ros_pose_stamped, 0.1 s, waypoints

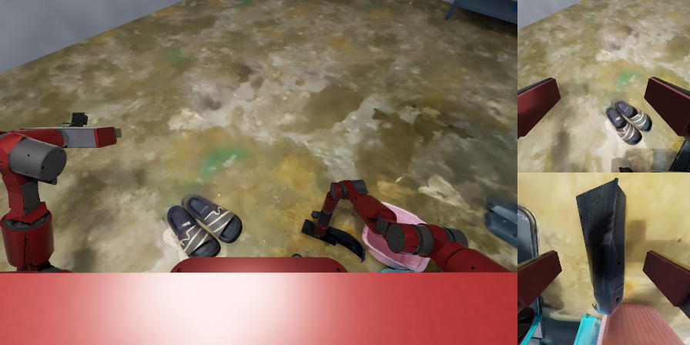R 500 -271 97, -3 -4 -100, 89 -45 -1, 91. L 564 438 608, 74 4 -68, 3 -100 -2, 92. Base. Camera 95 1 1109, 56 0 -83, 0 -100 0
right_pose: {position: {x: 0.4999, y: -0.2709, z: 0.0973}, orientation: {x: 0.851, y: 0.524, z: -0.024, w: 0.008}}
right_gripper: {position: 0.0912}
left_pose: {position: {x: 0.5635, y: 0.4376, z: 0.6083}, orientation: {x: -0.915, y: -0.007, z: -0.402, w: 0.017}}
left_gripper: {position: 0.0916}
base: {forward: 0.0000, left: 0.0000, turn_left: 0.000}

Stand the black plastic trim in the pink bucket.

right_pose: {position: {x: 0.5049, y: -0.2730, z: 0.0897}, orientation: {x: 0.852, y: 0.524, z: -0.024, w: 0.008}}
right_gripper: {position: 0.0920}
left_pose: {position: {x: 0.5633, y: 0.4395, z: 0.6080}, orientation: {x: -0.915, y: -0.008, z: -0.402, w: 0.018}}
left_gripper: {position: 0.0915}
base: {forward: 0.0000, left: 0.0000, turn_left: 0.001}
